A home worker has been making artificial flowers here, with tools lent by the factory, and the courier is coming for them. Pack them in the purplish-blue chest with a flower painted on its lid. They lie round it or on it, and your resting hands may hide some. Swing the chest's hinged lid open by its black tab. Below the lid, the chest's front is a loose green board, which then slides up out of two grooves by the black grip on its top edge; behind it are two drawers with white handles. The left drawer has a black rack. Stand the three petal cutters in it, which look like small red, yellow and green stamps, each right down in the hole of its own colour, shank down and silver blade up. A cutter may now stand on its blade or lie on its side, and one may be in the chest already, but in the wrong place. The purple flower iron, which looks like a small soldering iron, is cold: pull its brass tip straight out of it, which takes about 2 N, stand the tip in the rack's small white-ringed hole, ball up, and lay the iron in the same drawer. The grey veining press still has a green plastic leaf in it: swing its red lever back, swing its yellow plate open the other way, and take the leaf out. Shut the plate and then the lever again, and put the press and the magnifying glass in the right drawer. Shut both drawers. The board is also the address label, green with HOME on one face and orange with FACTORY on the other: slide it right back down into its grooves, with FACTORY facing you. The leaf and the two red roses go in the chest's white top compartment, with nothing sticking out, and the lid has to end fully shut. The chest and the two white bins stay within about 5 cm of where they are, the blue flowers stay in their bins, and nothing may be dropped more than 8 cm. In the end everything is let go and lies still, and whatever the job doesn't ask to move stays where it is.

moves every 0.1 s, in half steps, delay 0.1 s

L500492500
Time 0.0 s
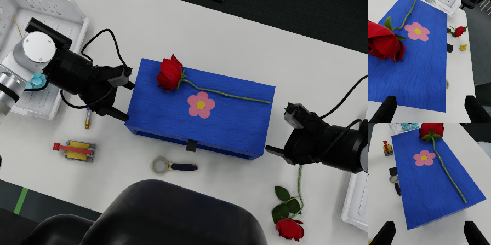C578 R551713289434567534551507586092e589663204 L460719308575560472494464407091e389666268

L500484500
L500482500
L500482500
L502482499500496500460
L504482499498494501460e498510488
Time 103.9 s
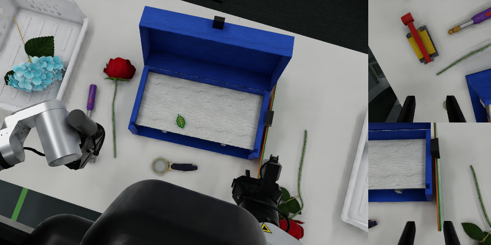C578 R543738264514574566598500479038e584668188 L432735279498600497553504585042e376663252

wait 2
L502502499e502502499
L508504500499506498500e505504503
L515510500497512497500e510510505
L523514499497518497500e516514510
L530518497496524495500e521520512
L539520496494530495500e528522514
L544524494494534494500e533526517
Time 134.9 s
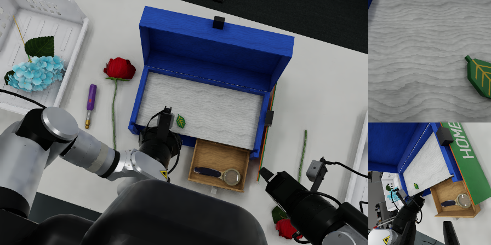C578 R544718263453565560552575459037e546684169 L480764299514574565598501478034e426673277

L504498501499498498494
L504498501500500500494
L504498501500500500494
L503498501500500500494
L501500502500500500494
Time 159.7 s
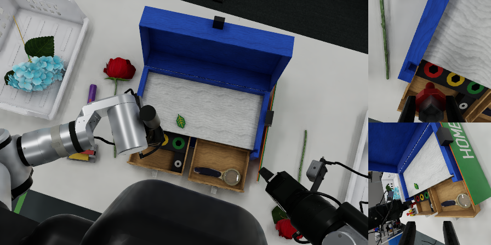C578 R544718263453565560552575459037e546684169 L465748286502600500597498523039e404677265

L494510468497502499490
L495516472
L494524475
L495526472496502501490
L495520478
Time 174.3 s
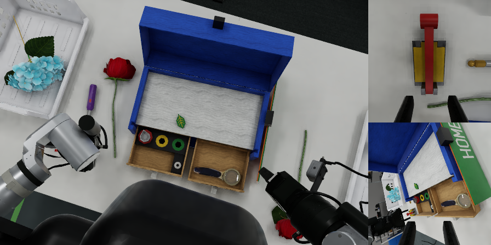C578 R544718263453565560552575459037e546684169 L426757281490599501512500599046e389679234

L505526496
L505526496
L505528496
L505530496
L505518496
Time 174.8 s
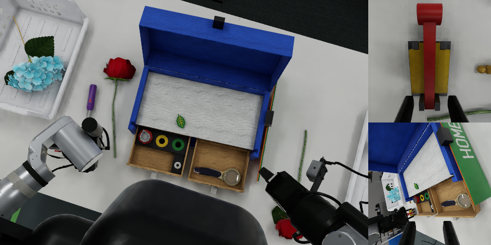C578 R544718263453565560552575459037e546684169 L427764281490599501512500599046e391681234

L505506496500502500460
L504500499500502500460
L503500497500502500468
L503500497500502500475
L505500496500502500475
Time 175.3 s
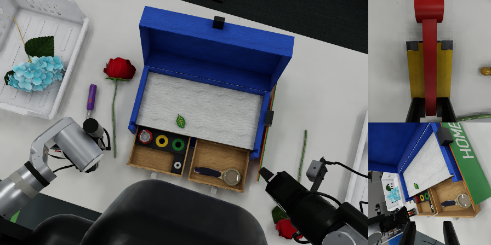C578 R544718263453565560552575459037e546684169 L427765281490599502512500599026e391681234

L503500497500500500475
L502480499
L502460499
L499454503
L495454506503496501490
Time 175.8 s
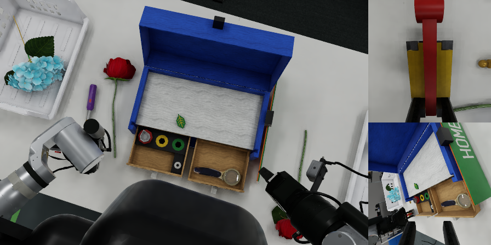C578 R544718263453565560552575459037e546684169 L428759279490599501513500599026e391680234

L498460501500490500490
L502464499500486500490
L510458493503476501490
L519450486502468499490
L522446483502466499490e503502497
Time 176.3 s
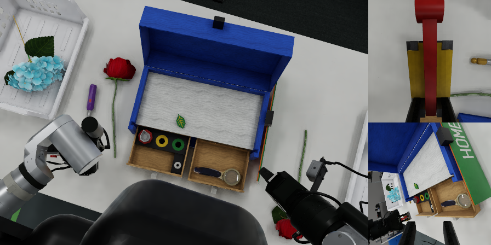C578 R544718263453565560552575459037e546684169 L430748276489599499496501600026e390680232

L520446483502466499490e501502504
L522446483502470499490
L524448482502468499490
L513468496502480499490
L504488505e492494515
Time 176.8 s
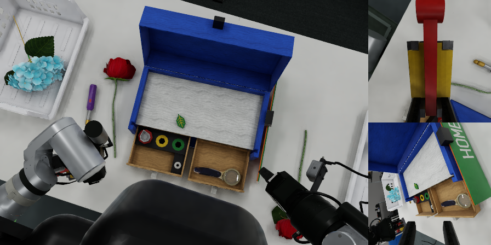C578 R544718263453565560552575459037e546684169 L435736272490599496469501595026e392681232

L497498505e491494511
hold
hold
hold
L503500501e501500502
L509500501499506498490e502502506
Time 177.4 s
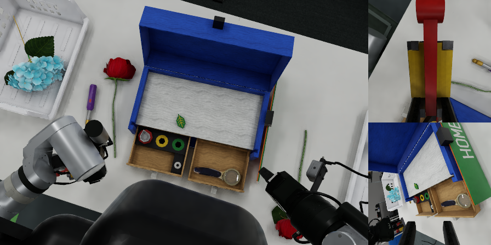C578 R544718263453565560552575459037e546684169 L435736272490599497469500595026e392681234

L520502502499514496490e505502509
L532504502498520492490e509504514
L542506501497526490490e512504517
L551506501498532488490e515506520
L559506500498538486490e517506526
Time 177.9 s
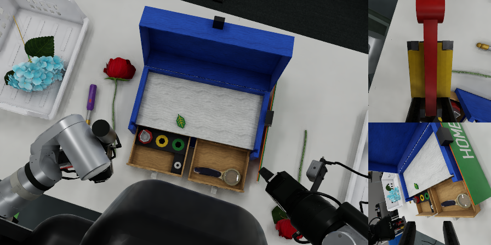C578 R544718263453565560552575459037e546684169 L443737273496600496489503599026e394682238

L565506500498544486490e520506531
L571504501500548485490e523506535
L578502496499552484490e527506538
L582502493499556484490e529504539
L581502491501560483490e532502540
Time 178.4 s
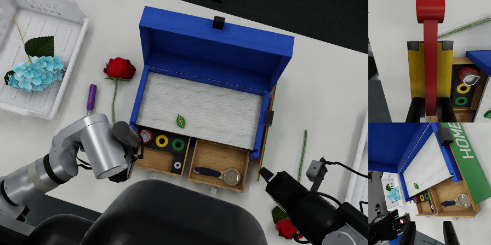C578 R544718263453565560552575459037e546684169 L462738272507600494535503593026e400683246

L582500487503562482490e532500542
L581498485503564482490e533498546
L580498481503568482490e538496547
L577498480505568484490e538494547
L573498479507570483490e540490548
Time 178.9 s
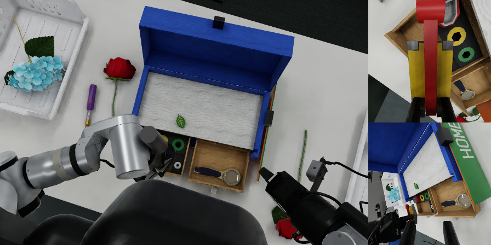C578 R544718263453565560552575459037e546684169 L482739267518598488583492556026e408682257

L569498478507572483490e540488548
L562500478508570485490e542484547
L556502478510570486490e542482547
L550502480510570486490e544478545
L545504482511570488490e543476543
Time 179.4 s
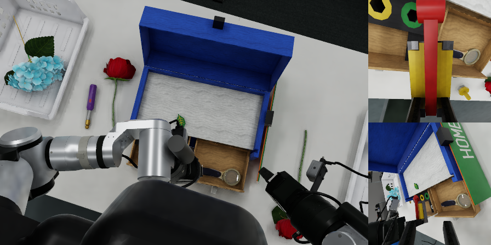C578 R544718263453565560552575459037e546684169 L496739261521596482597477492026e418678269

L538506488513568488490e543474543
L533508492513566489490e542470539
L526510496514566491490e542468539
L521510502514562491490e541466535
L518510509515558493490e538466534
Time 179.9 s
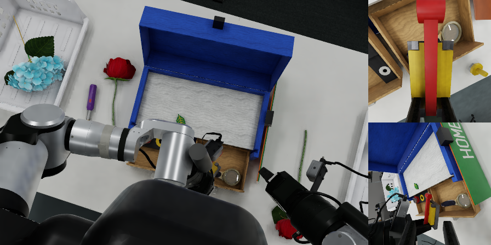C578 R544718263453565560552575459037e546684169 L504742259519596481571473435026e428671279

L515512514515558495490e539464530
L512510519515554495490e538464528
L510510524513550496490e533464525
L508508531514548498490e533464523
L506506534516544497490e529464520
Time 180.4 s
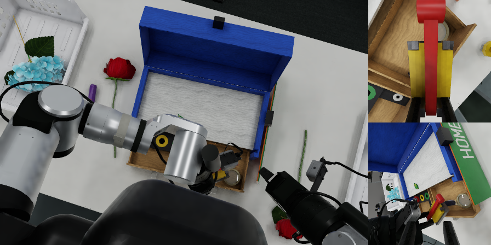C578 R544718263453565560552575459037e546684169 L506745264514598485530482406026e437662285

L507506536514542498490e527464519
L503504537512538498490e526466515
L504502541514534498490e523468514
L504500539513530500490e520472510
L503500537511526501490e519474509
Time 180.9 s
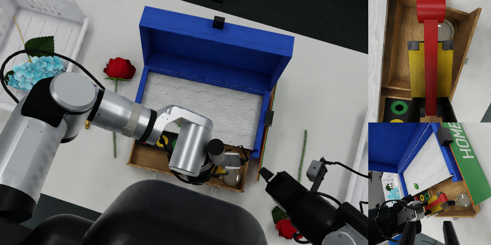C578 R544718263453565560552575459037e546684169 L506747273511599493496493400026e443654289

L506498532510522499490e517476507
L505498528508518500490e514480506
L505498522506514500490e512486505
L503498516504510501490e507490502
L502498508502506499490e505494503
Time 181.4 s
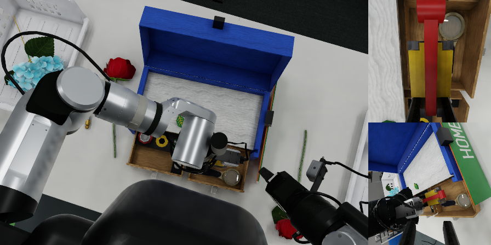C578 R544718263453565560552575459037e546684169 L507746280510600497480499402026e446650291

L503498503e503496501
hold
hold
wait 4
L500504500
L500508500499500498490
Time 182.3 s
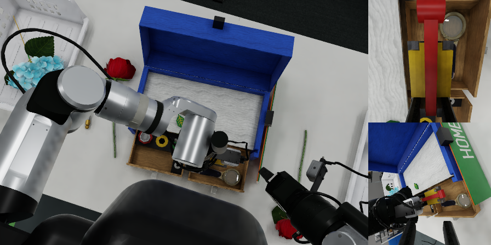C578 R544718263453565560552575459037e546684169 L507746280510599498479500402026e446650291

L499514498499500496490
L499520498
L497526499
L499530498
L499532496
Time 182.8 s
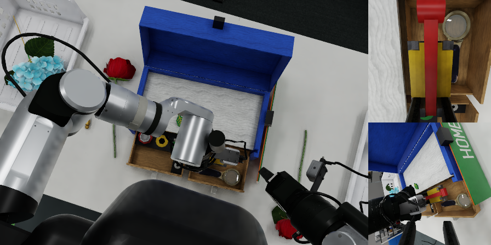C578 R544718263453565560552575459037e546684169 L507751281512599497479500402026e446652290

L499532496
L500522494
L501522496
L501528497
L499532496
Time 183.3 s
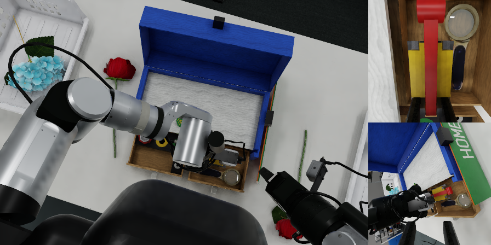C578 R544718263453565560552575459037e546684169 L507757281512599498479500402026e448656287

L498532494e499528484
L498522494e496522487
L502508493499498498514
L507498496499498498509
L505498496499498498507
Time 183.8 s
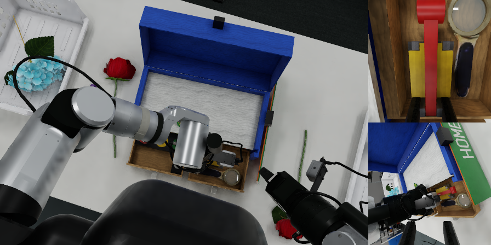C578 R544718263453565560552575459037e546684169 L507762280512599498479500402035e448660284

hold
hold
hold
L502470499
L502440499
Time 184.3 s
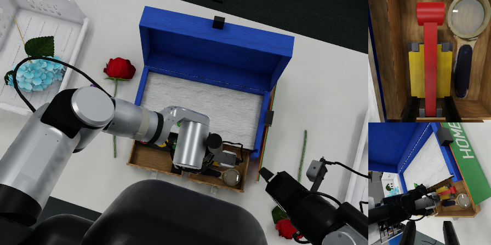C578 R544718263453565560552575459037e546684169 L507760279512599497480500402035e447658286

L500436506500504500500
L495450506
L486460502502508499500
L480466498502512499500
L460458492503522501500
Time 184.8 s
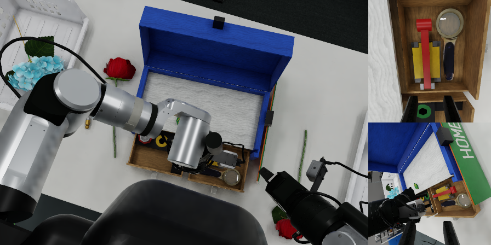C578 R544718263453565560552575459037e546684169 L505747279513599496474500403035e442650291

L439448486505532503500
L428446485506536505500
L426446486504538505500
L429446487503536503500
L428448485505536503500
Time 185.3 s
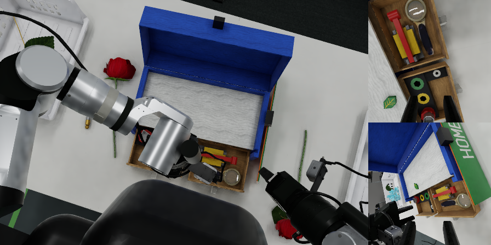C578 R544718263453565560552575459037e546684169 L490733274510599495445502417035e431639297

L428448485506536505500
L428446483504536505500
L428446485504534505500e442460502
L426446486504534505500e438462496
L434444483503534501500
